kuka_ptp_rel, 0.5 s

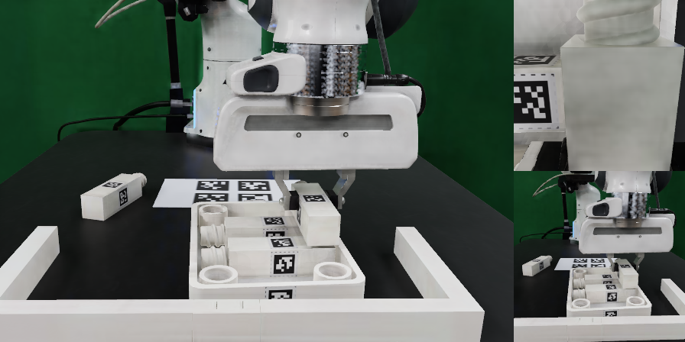R joints 7 27 -2 -131 2 159 49, 520 50 65, 0 1 -100, 1 100 1, 30. Camera 1019 -65 239, -95 11 -28, 11 99 2

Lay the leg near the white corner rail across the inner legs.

PTP_REL {A1 -1.56, A2 0.05, A3 1.36, A4 0.01, A5 -1.75, A6 0.07, A7 1.24}
GRIP(15.1)
